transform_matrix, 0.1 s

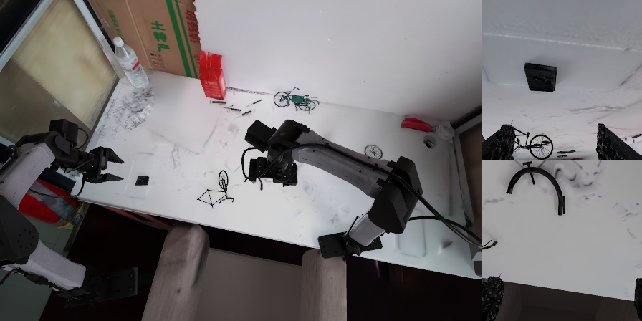R 216 -163 119, -12 11 -99, -25 -97 -7, 94. L 347 318 86, 0 -51 -86, 100 -9 5, 58. Camera -2 -37 854, 38 -6 -92, -16 -99 0
right matrix: 0.961 -0.249 -0.118 0.216 -0.237 -0.966 0.107 -0.163 -0.141 -0.075 -0.987 0.119; gripper: 0.094
left matrix: 0.098 0.995 -0.004 0.347 0.857 -0.087 -0.508 0.318 -0.506 0.047 -0.861 0.086; gripper: 0.058

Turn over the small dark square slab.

left matrix: 0.053 0.998 -0.046 0.339 0.839 -0.069 -0.539 0.310 -0.541 -0.010 -0.841 0.079; gripper: 0.057
